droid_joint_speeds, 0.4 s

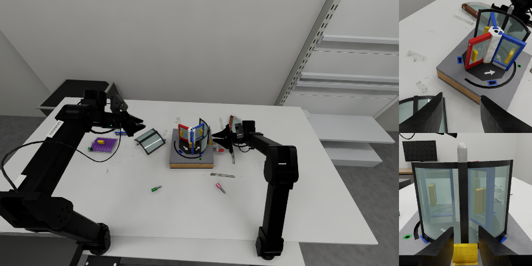R joints 4 130 89 -10 -90 -47, 444 -116 105, -2 100 1, 100 2 -1, 24. L joints 1 89 94 -54 41 37, 388 198 247, 47 -66 -59, -79 -61 7, 37. Camera -59 -33 739, 64 -1 -77, 2 -100 3

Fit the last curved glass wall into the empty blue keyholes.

[-0.01, -0.15, -0.14, 0.27, 0.10, 0.32, 0.26, -0.02, 0.11, 0.14, -0.09, -0.10, 0.01, 0.59]
